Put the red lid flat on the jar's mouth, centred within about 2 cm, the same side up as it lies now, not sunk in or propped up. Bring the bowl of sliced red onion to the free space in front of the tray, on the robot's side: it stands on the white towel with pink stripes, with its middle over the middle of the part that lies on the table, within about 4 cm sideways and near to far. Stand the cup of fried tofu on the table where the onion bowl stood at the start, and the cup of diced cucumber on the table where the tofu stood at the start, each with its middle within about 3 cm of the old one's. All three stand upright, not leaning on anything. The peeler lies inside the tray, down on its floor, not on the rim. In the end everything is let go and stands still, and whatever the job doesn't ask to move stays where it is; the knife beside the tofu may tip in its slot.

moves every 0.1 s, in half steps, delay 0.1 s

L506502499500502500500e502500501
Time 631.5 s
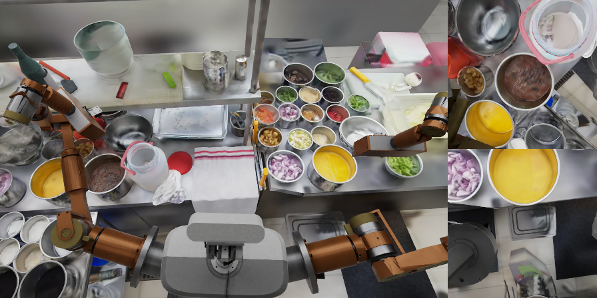C559 R621686357504595531600497496084e692633298 L395676378504596528568518429083e354675385

L518506499498508503500e504496501
L538512497494516508500e509492502
L558520497491524508500e513486503
L574526496488530509500e518486503
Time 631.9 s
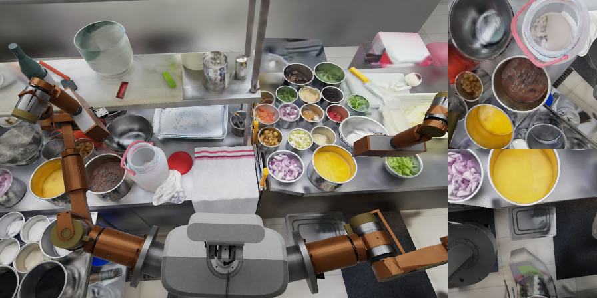C559 R621686357504595531600497496084e692633298 L404679378504597523557516419083e356673386

L585534498487534510500e522482504
L594544496487536510500e525480507
L600554499488540509500e528478506
L601562500488542509500e531478506
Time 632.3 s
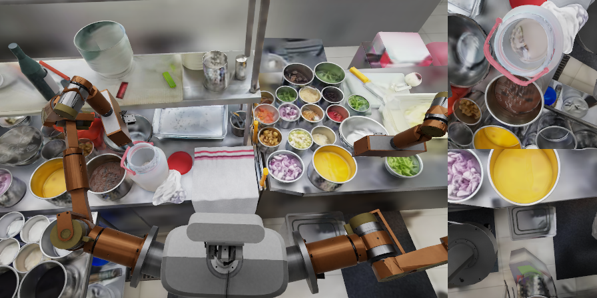C559 R621686357504595531600497496084e692633298 L425689378504599513530511405083e361669387

L600572501488544509500e534476506
L598582505490544507500e535478507
L591588507490542507500e536478505
L581592510492542507500e538480507
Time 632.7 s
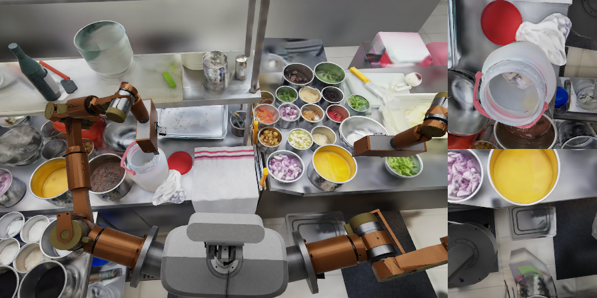C559 R621686357504595531600497496084e692633298 L446706379503600504497505400083e367665388

L571594512494540505500e536482505
L559592512495538504500e532484504
L546588515496536502500e530486503
L536582515498532503500e528488504
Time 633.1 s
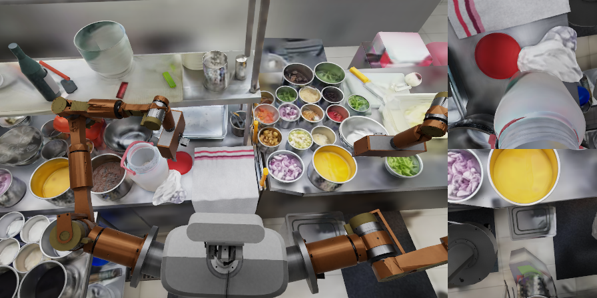C559 R621686357504595531600497496084e692633298 L459725382502600501469501405083e374662389

L526572512498526503500e528490504
L517560511498522503500e520492503
L510544510500516503500e516494502
L504526505500510503500e510496500
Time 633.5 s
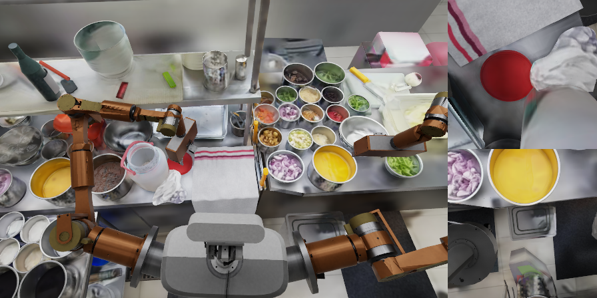C559 R621686357504595531600497496084e692633298 L463736385501600500456501410083e377661390

L500510500e503498500
L497504498
hold
hold
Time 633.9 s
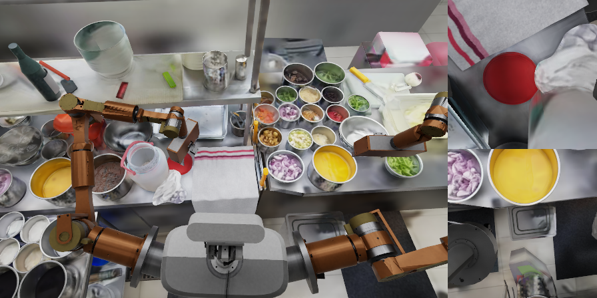C559 R621686357504595531600497496084e690631299 L463737385501600500455501411083e378662390

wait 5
R472512506498502503500 L490528513502508501500
R445526513498502506500 L479556524504518505500
R413542521495504509500 L469580537505524509500
R391554527493506512500 L467592546505528509500
R382558528493506512500 L470594555501540508486
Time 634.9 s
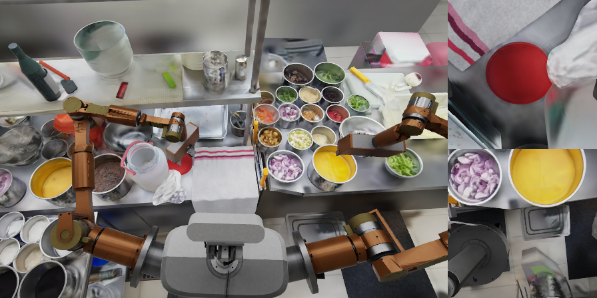C559 R601695362496596528599506491084e678619308 L457754394495600505436501423079e377670391

R380560528493506512500e397422575 L475590562497550508486
R381562527491506511500e390432580 L481584571494556508475
R384562526493506510500 L484580576491560508478
R382564525494504511500 L470566565494540505487
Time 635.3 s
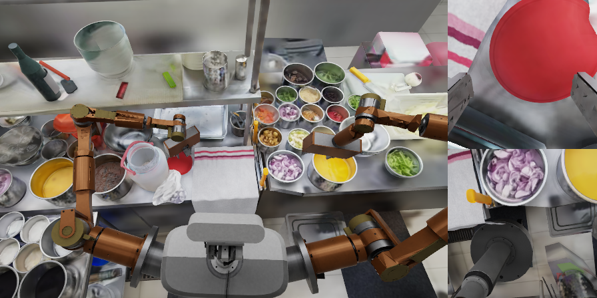C559 R575707368489596524598515486084e657608325 L452771410492600504411494456049e376679392

R380564524493504512500 L454552553498522503492
R382566522492506514500 L449536539499510502500
R382570522493506515500 L448524531
R387570519496506515500 L471512515
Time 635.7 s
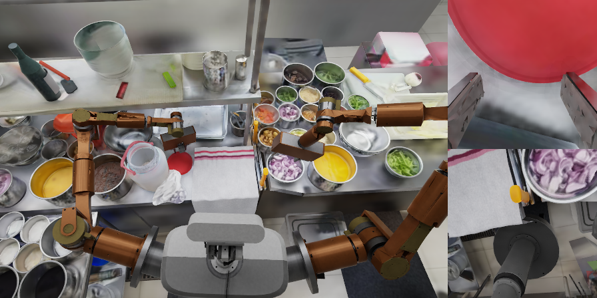C559 R553719373480596521595524481084e637606341 L443778417491599504408493463044e373683391

R385572518496508515500 L492504504
R387574516495506514500
R388576514495506514500
R386578513495506516500
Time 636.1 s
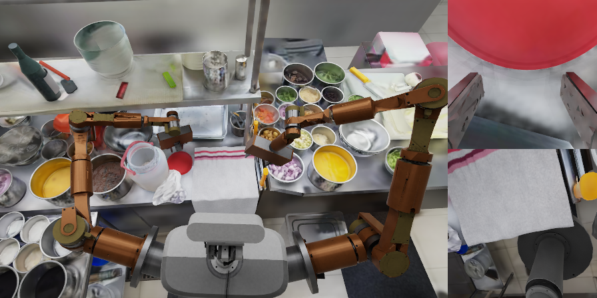C559 R524736378469593519590536474084e610612356 L441778418490599504408492462044e371684391

R387578512495506516500
R386578513495508516500
R385576512496506515500
R385574512497502513492
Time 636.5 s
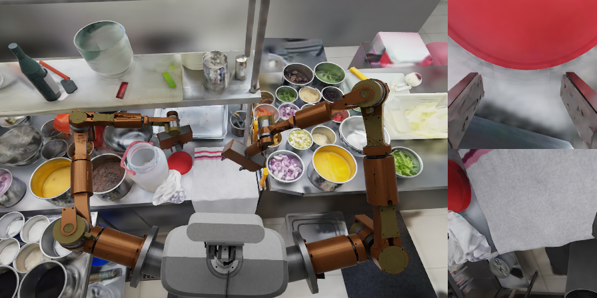C559 R500751381458589518583545468081e586623363 L441778418490599504408492462044e371684391

R382572512499502514492
R381568514502500514480e388566504
R379566513504496511482
R380564511504496511478
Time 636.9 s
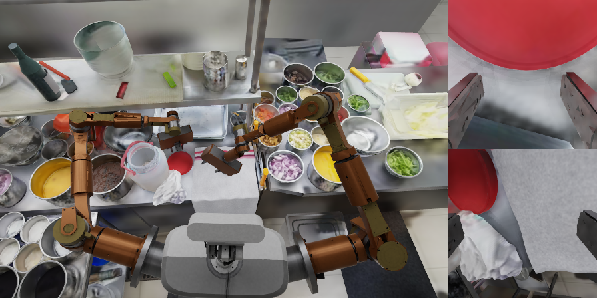C559 R474765385450584520578554469055e565638366 L441778418490599504408492462044e371684391

R383562511504496511482
R411546507504496508486e461584518
R438534505501498506491e487572523
R470518502
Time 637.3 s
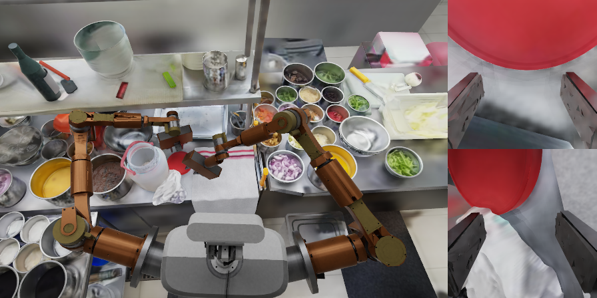C559 R458774386445581520576558472037e555650367 L441778418490599504408492462044e371684391

R493506500
hold
hold
hold
R485516503 L489514501500500500514
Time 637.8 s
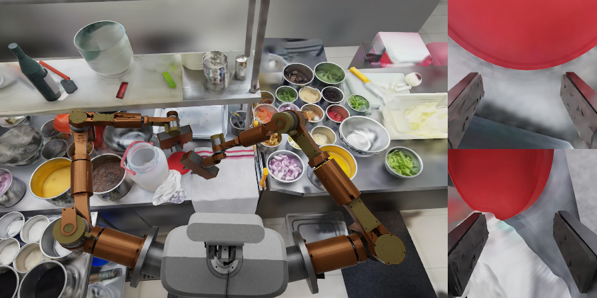C559 R458775387445581520576558472037e554655369 L441778418490599504408492462044e371684391

R470532507 L480528503500500500513
R478538506 L484534501
R490540500e505552516 L496536499
R491522508e520550523 L502522494
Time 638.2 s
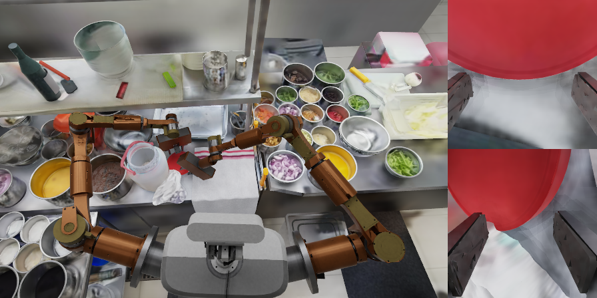C559 R453782387445581520576558472037e554662370 L439783418491599504408493462057e370686390

R488506516 L503506490
R500500500 L500500500500500500500
R500500500 L500500500
R498500506 L496510502
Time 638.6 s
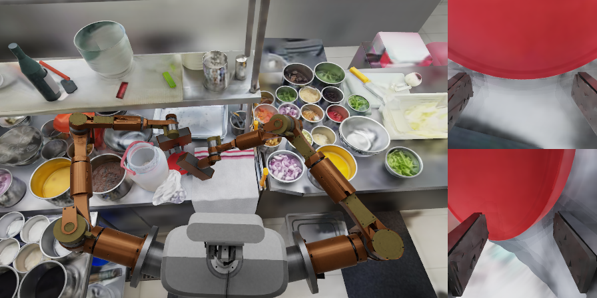C559 R452782389445581520576558472037e555667372 L440783418491600505408494462057e369687390

R498498503 L498504506
L498504503
L498504499
hold
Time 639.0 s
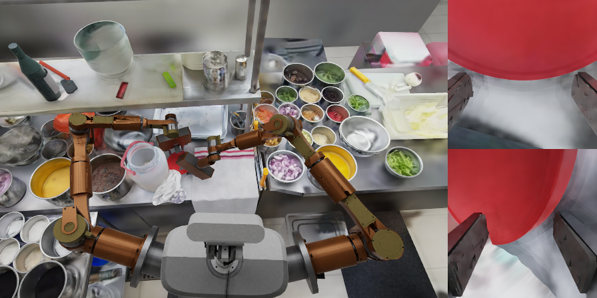C559 R452782390445581520576559472037e555667372 L440783419492600504408494461057e369687390

L497494500499502502500
L497484500
L493488502
L489492504
L493496502
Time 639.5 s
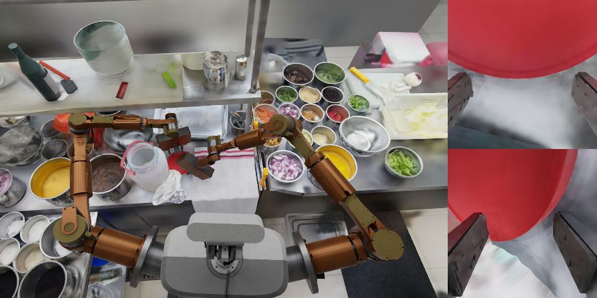C559 R452782390445581520576559472037e555667372 L438782419490599504408493462057e369686390

L496498502
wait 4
L500508500
L500516500
L501518498
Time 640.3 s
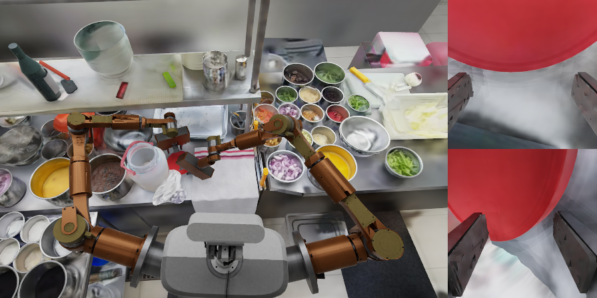C559 R452782389445581520576559472037e556667372 L438783419491600504408493462057e369686390

Re516518512 L501520498
R499500504e521526516 L506512492
R498502509 L509504485
R493500512 L508500486499500502494
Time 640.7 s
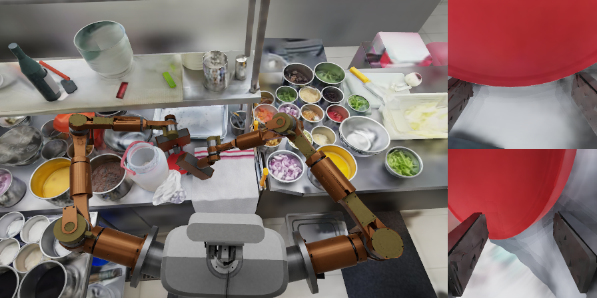C559 R452782390445581520576558472037e557670374 L438785418491599504408493461057e369688390

R492500514 L507500490499500502494
R499496514e522526514 L510498497
R507494513e528522516 L513498503
R523488523 L524492508
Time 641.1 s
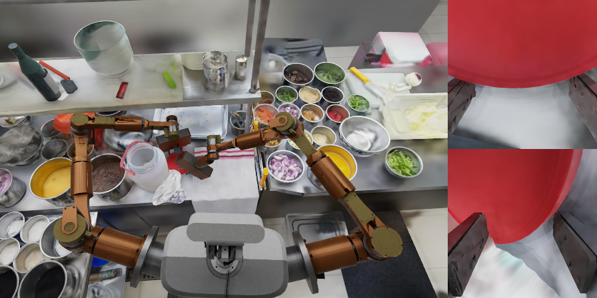C559 R451783390445582518576558470037e560673376 L439785419488599505408491462054e372687391

R532482527 L535486517
R524476524 L530478513
R515470517 L519474507
R505480509e521502509 L510484500
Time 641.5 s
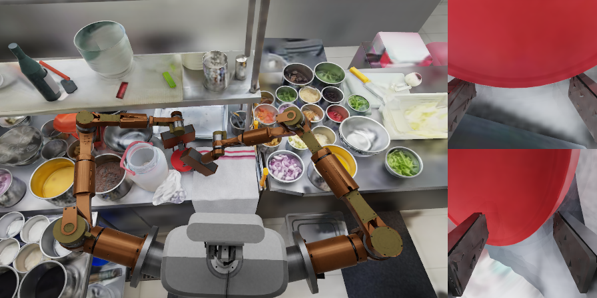C559 R457779394446582518576557470037e566672378 L444781422489599505408492461053e376686392

R501492508e515510507 L505496496
R499496504 L501502496
R499496504 L502502497
R498496506 L502500497
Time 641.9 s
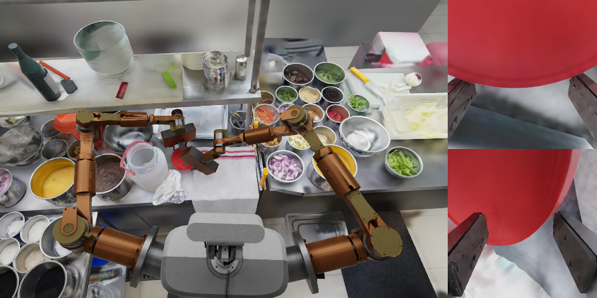C559 R458778393446582518576557470037e568668378 L445780421489599505408491461053e377684392

R498496506 L502500497
R499496504 L502502497
R499496504 L502502497
R498496506 L501502496
R498498506 L502500494
R499498504 L504500495
R499496504 L502502497
R498496506 L502502497
R518480486 L521486476
R537466465 L540470455
R531440456 L537446445
R519420452 L527426442
R499398456 L503404447
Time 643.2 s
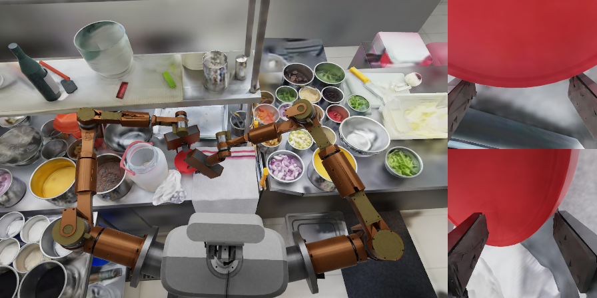C559 R464768384446582518576557469037e570658377 L451770412489599504408491461053e378679392

R481384460e512432481 L487390452
R479376469e521438483 L482384458500496500500
R486374476504496501500 L482380461501488498500
R488376483 L484382468503486500500
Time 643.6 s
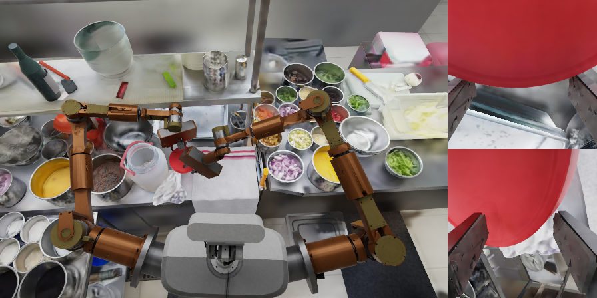C559 R461745375446583518577556471037e572644372 L447746403488599505410491457053e373666389

R487374485 L482382468502486501500
R463404492503496502500 L461408475504486501500
R441424495 L439432478504486501500
R413460501 L410466486504486501500
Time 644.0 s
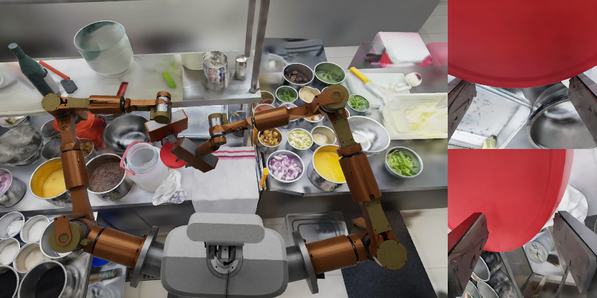C559 R455726372446583517578556472037e570637368 L438726398486599506415491448053e363656384

R388482507 L383488491506486502500
R378496507502496501500 L375500492508484503500
R378498507 L375502492506484505500
R409504503 L409510493503490502500e422532460
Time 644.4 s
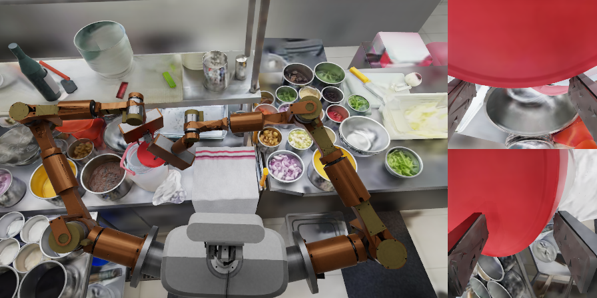C559 R431724373446583517578556473037e555644364 L412724397481598510421491440053e345657376

R440510502 L444516494503494500500e448536475
R471516505 L475524496
R488520503 L494528495
R500510503 L497518500
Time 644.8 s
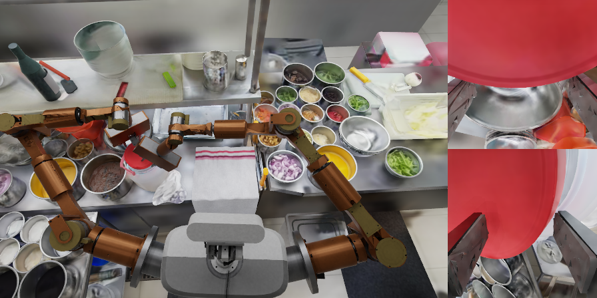C559 R423727372446582517578557473037e546650361 L404728396480597511422491439053e336662371

R506500499 L493506502
R511494496e516502512 L491502505
R516494492e519502515 L487502510e490522497
R510496497 L491500505e494522501
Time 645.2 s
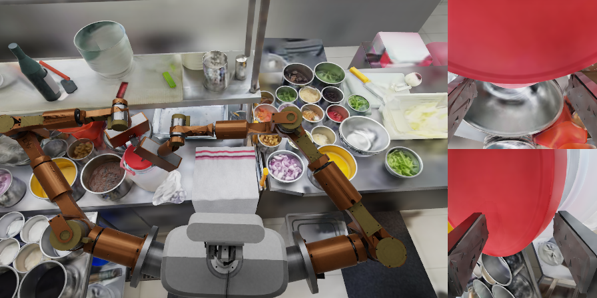C559 R425727372444581518577559475037e547650361 L403729397482598510422492438052e335663370

R503498500
hold
R500496503
R502496504
R500496503
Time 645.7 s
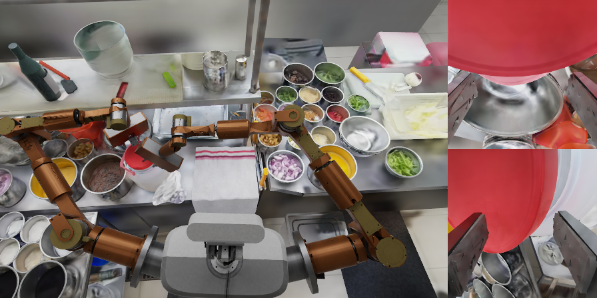C559 R425727372444581518577559475037e548650362 L403729397482598510422492438052e334665370

hold
hold
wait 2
R529496492 L486482492
R559492482 L472464484
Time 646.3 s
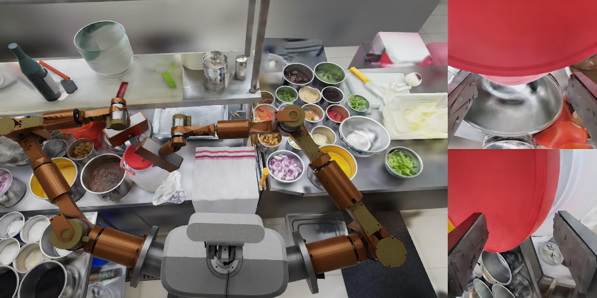C559 R427727371444581517577559474037e551648363 L402728396482598510422492438052e333665368

R597496486500498487500 L467450477493496492508
R622498496500498474500 L465440473488494483508
R635504508498500463500 L461432472482490474517
R639510516497500458500 L463430469479488469515e444512442
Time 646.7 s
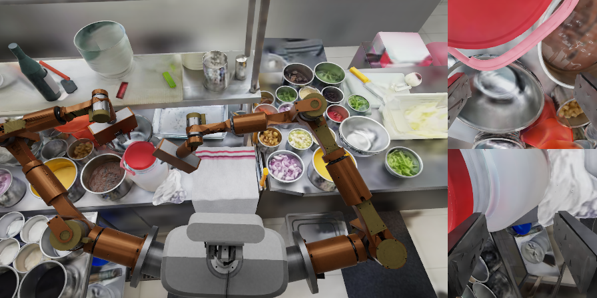C559 R455727370463591516588541475037e563640366 L394714389496600499424496435072e324664359

R640512522497498458500 L468442476481490473513e457514454
R640514522496498456500 L475456480484492478509
R637516525497500455500 L487476490491494488500
R632516526499500456500 L497494498
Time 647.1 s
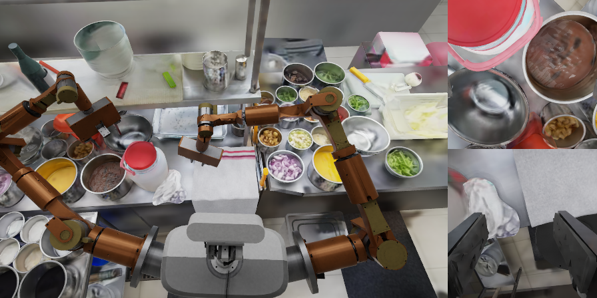C559 R482730374491599514596513476037e569636367 L389706386509599490427500431083e317665353

R634520530497500455500
R636524534498500453500
R632528539499500452500
R629528542499502452500
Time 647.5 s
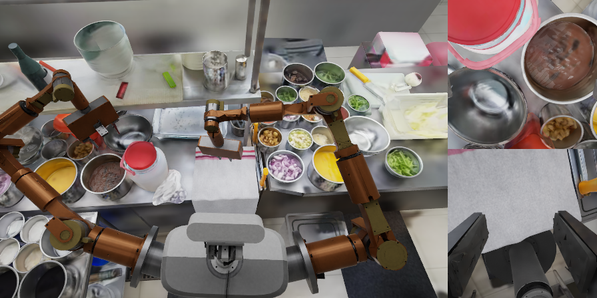C559 R514735383529595513594475475037e571637368 L389706386510599490427500431083e317665352

R625538541499502456500
R617546538499500462500
R604562529500500480500
R594578525
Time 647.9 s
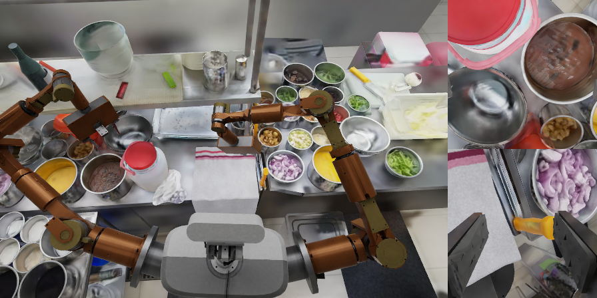C559 R535745389549586514586455476037e573641371 L389706386510599490427500431083e317665352

R572564518498500499495
R551548512498500499495
R525524507
R507506500
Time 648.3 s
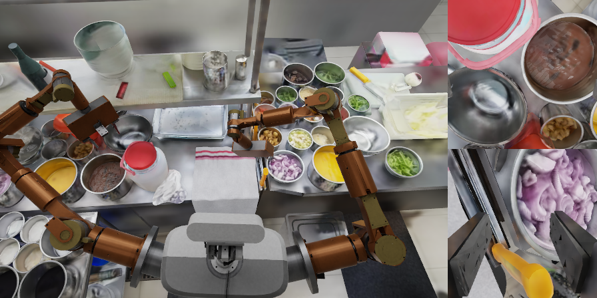C559 R547755392549586513586454476033e580645376 L389706386510599490427500431083e317665352

hold
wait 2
R516528505
R531556509
R538566509
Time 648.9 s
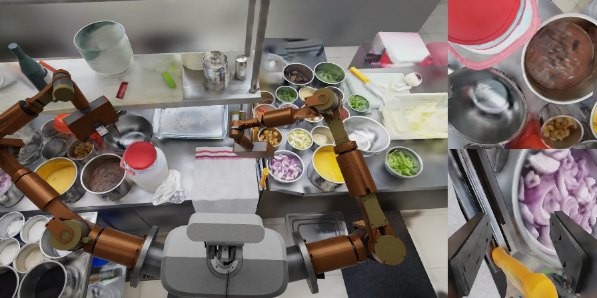C559 R550761394549586513586455476032e581648377 L389706386510599490427500431083e317665352

R537566511
R532554507
R528546506
R515524504500500500468
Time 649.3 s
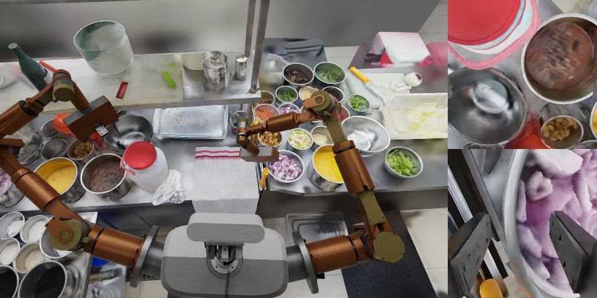C559 R557773395549586513586455476022e584654380 L389706386510599490427500431083e317665352

R504508498500500500468
R500502500500500500488
hold
hold
